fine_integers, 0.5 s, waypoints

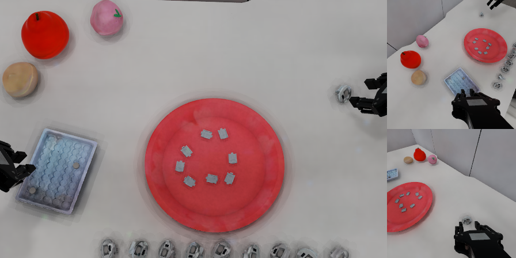R 457 -250 69, 37 44 -82, 76 -65 -1, 40. L 307 297 119, 24 -29 -93, -77 -64 0, 19. Camera 109 38 780, 36 1 -93, 2 -100 0
45689,-24959,6941,-25262,-11491,-7831,4014,30654,29691,11916,26527,-12526,5161,1937

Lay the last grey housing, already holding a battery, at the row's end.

47866,-23649,2358,-26026,-10052,-8026,4020,30635,29697,11926,26520,-12533,5167,1966
